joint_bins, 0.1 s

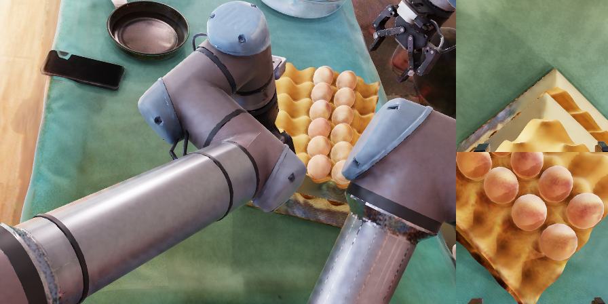R joints 60 -40 36 -78 -81 33, 762 -551 218, -2 19 -98, 89 44 6, 88. L joints 38 -59 77 -128 -97 5, 549 -249 211, 10 -35 -93, 86 51 -10, 87. Camera 18 3 909, 58 -21 -79, -12 -98 17

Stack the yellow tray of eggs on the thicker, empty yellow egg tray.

128 128 128 128 128 128 255 128 128 128 128 128 128 255
